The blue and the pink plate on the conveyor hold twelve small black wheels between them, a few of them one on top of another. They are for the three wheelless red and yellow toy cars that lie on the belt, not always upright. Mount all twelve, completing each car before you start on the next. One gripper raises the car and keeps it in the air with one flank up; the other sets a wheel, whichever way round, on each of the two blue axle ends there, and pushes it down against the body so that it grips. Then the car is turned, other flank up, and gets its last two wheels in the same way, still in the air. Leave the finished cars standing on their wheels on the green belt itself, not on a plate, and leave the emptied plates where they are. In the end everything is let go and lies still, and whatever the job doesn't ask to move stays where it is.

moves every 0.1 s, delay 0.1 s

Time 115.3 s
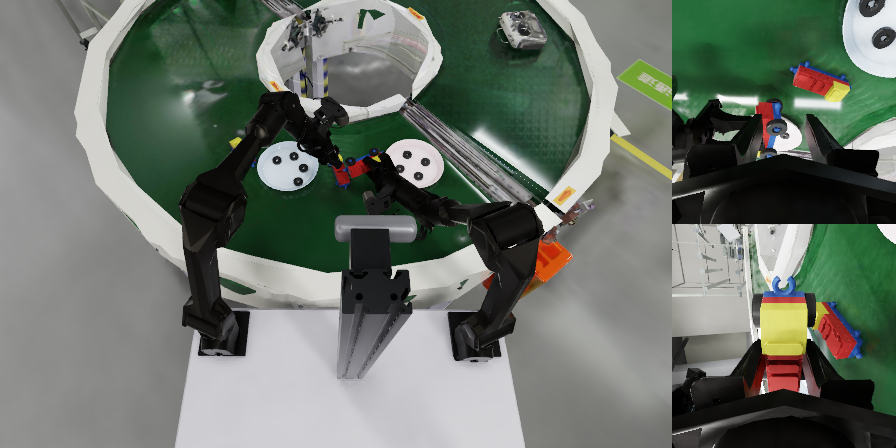C562 R523704405446532578518595473031 L499696400543589515443514581041

R515510507477516506490 L474506520505481503500
R515511506477516506490 L478509522506477503500
R514511505477517506490 L479511524506476503500
R514512504477517506490 L480511524506476504500
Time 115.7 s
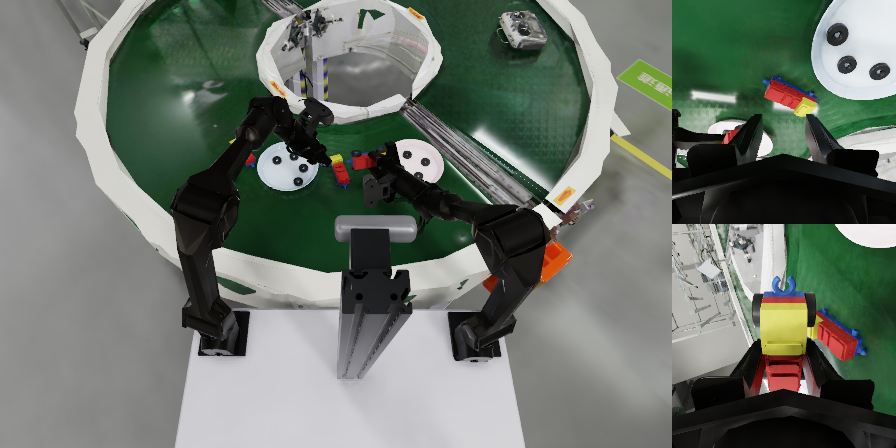C562 R526703408455543578502588453031 L491702405535590524427510568041

R514512503478517506490 L481511525507476504500
R514512503478517506490 L481511525507476505500
R513512502478517506490 L480512526507476505500
R512512501478518507490 L485506521507483503500
